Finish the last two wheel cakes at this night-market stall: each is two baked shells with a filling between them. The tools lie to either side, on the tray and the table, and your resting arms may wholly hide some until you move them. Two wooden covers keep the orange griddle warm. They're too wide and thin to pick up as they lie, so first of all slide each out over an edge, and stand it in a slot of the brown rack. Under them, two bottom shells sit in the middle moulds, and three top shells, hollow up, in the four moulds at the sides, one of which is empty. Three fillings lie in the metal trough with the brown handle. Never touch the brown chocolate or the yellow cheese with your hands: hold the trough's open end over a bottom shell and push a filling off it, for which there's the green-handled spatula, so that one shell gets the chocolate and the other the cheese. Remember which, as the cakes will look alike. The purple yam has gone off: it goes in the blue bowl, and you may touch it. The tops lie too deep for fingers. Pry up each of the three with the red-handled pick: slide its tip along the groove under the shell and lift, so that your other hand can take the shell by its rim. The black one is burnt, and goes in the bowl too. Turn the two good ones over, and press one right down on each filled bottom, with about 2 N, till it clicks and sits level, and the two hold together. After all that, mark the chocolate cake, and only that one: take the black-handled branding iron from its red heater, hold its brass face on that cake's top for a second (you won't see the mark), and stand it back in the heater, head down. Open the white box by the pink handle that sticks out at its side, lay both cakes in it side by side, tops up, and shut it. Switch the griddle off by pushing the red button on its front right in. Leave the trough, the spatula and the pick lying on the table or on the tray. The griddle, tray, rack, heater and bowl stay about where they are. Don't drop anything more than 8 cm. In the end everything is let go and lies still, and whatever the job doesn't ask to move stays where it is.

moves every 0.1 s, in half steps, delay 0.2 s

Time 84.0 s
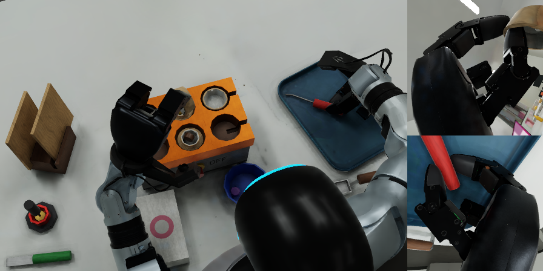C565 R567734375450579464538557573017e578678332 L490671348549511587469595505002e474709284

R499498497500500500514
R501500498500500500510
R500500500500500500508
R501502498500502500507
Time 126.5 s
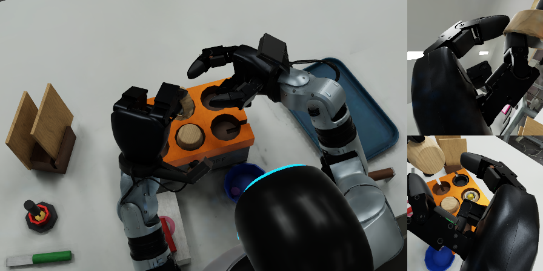C565 R499676354415502448448511585055e559699329 L489671349539519590486598485003e481712281

R492500494496500500500
R485500489492498503500
R479502483490496502500
R482500486490496502500
R482500486491496501500
R487500490493498501500
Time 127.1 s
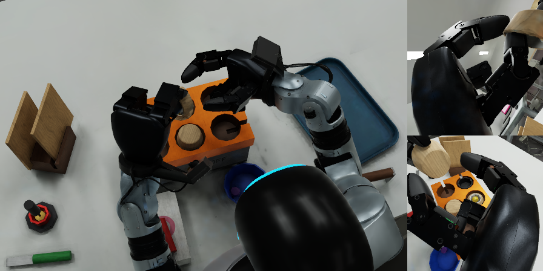C565 R496676352415499447447513584055e556699328 L489671349539519590486598486003e481712281

R486502492496500500495
R486500492497500501495e500500500
R487500490e504498502
R486500487
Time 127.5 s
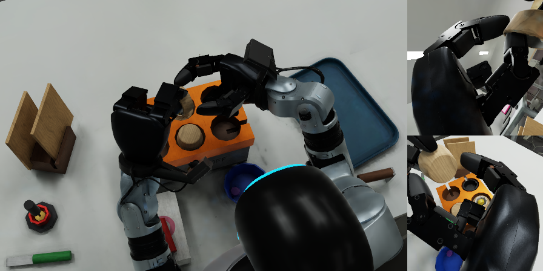C565 R493676350416496446446515583055e554700328 L489671349539519590486598486003e481712281

R488502493498498499476
R493502497498498499476
R498500499498498499484
R499500497497498501491
